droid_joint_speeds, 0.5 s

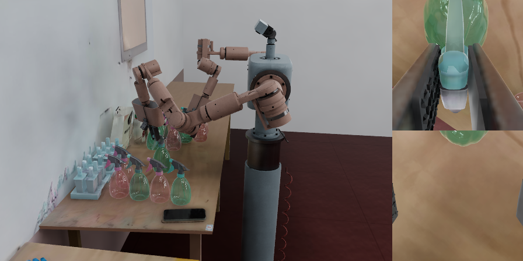R joints 2 100 6 -94 65 82 64, 364 42 213, 38 33 -87, 65 -76 0, 72. L joints -153 -95 128 -70 -57 115 -113, 497 161 229, -14 -28 -95, 85 -52 3, 14. Camera 87 1769 861, 13 -93 -34, -99 -14 0

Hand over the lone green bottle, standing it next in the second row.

[0.00, 0.00, 0.00, 0.00, 0.00, 0.00, 0.00, 0.12, 0.04, 0.11, -0.25, 0.11, 0.21, 0.04, 0.10, 1.00]
